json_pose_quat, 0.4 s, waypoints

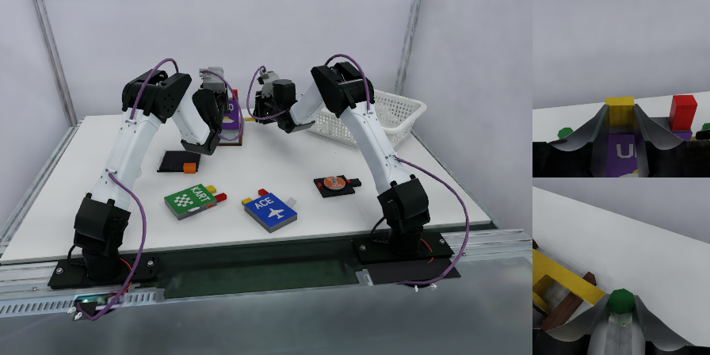R 624 -54 54, 91 38 -14, 39 -92 0, 22. L 578 72 147, 94 -11 32, -11 -99 0, 24. Camera -575 52 607, 82 -9 -56, -11 -99 0
{"right": {"position": [0.624, -0.054, 0.054], "rotation": [0.130, -0.739, -0.148, -0.644], "gripper": 0.022}, "left": {"position": [0.578, 0.072, 0.147], "rotation": [0.047, 0.583, -0.031, 0.811], "gripper": 0.024}}

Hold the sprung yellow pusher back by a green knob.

{"right": {"gripper": 0.000}, "left": {"position": [0.576, 0.073, 0.137], "rotation": [0.045, 0.589, -0.033, 0.806], "gripper": 0.000}}
